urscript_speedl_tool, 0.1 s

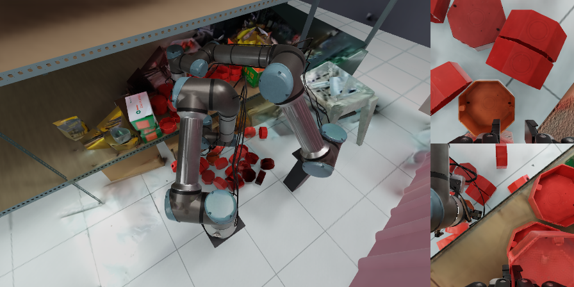R -180 787 832, 0 100 0, -99 0 11, 5. L -54 1142 744, 0 100 0, -95 0 31, 29. Camera 1279, 0 82 57, 100 0 0

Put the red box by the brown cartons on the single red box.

speedl(in_tool([-0.009, 0.005, 0.073, 0.00, 0.00, 0.00]), a=5) # right
rq_move(255) # right
speedl(in_tool([-0.001, 0.000, 0.004, 0.00, 0.00, 0.00]), a=5) # left
rq_move(168) # left
